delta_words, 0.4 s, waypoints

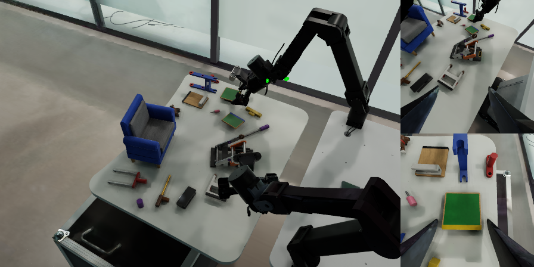R 148 1009 1107, -59 77 26, 41 0 91, 93. L 126 893 605, -8 65 76, 99 0 10, 93. Camera 1024, 0 75 66, 100 0 0

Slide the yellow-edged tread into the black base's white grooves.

R left 1 tipaway 0 close 56 L right 0 open 1
